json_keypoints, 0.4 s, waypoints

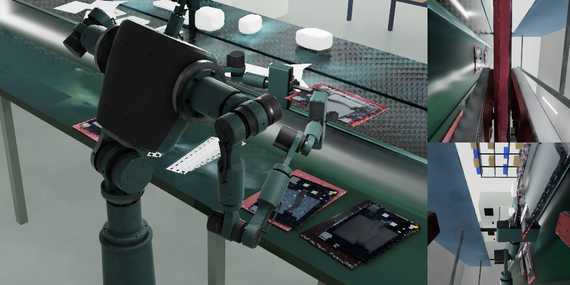R 653 -205 233, 82 57 0, 0 0 -100, 86. L 809 -1 162, 33 -94 -1, 0 -1 100, 9. Base. Head 52 52. Camera -831 -1485 1126, 56 68 -47, 77 -64 0
{"right": {"points": [554.4, -272.4, 232.4, 653.1, -204.5, 285.8, 653.6, -204.5, 179.9]}, "left": {"points": [769.5, 112.2, 162.8, 808.8, -1.3, 176.5, 808.8, -1.1, 147.5]}, "base": [0.0, 0.0, 0.000], "head": [0.907, 0.901]}

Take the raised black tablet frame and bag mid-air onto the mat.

{"right": {"points": [554.4, -272.3, 232.6, 653.0, -204.4, 285.7, 653.5, -204.3, 180.5]}, "left": {"points": [774.7, 124.1, 166.3, 815.8, 11.4, 176.8, 815.9, 11.4, 156.8]}, "head": [0.904, 0.902]}
